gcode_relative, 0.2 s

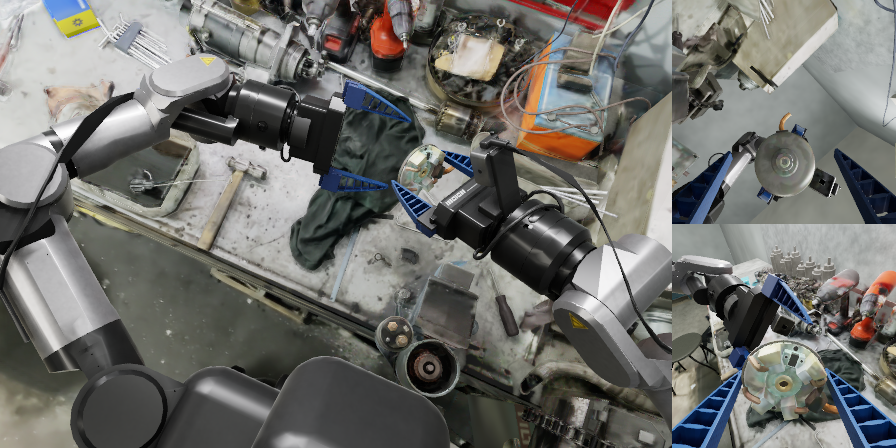R 423 6 358, 36 83 -42, 88 -46 -16, 79. L 443 57 335, 14 -99 -8, 72 4 69, 100. Camera 141 10 996, 25 11 -96, 40 -92 0

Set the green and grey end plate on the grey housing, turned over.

T1 G91 G1 X0.0 Y0.0 Z0.0 A0.0 B0.0 C0.0 S38.4
T2 G91 G1 X-3.7 Y-8.5 Z3.7 A0.0 B-0.1 C-0.1 S101.0
